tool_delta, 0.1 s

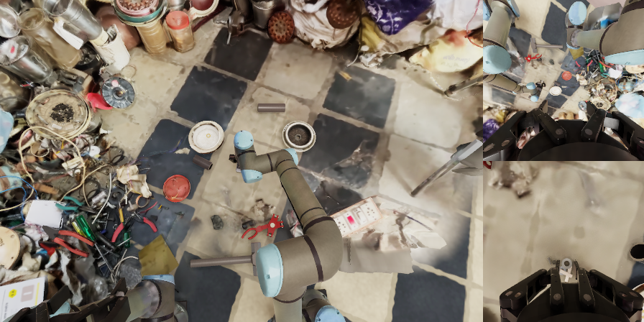R 11 1122 346, -1 100 0, -99 0 14, 32. L -239 427 -81, -6 88 47, -99 -1 -10, 87. Camera 1151, 0 95 31, 100 0 0

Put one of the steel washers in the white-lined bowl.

R506500503500500501501
